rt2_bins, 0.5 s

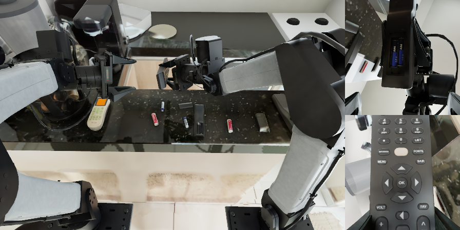R 419 53 148, 51 79 -35, -37 -16 -91, 48. L 329 142 207, 48 -81 -33, 41 -12 90, 75. Camera -84 8 550, 62 3 -78, 3 -100 -1

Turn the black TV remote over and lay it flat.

0 119 143 116 84 123 135 244 114 163 137 173 116 124 59
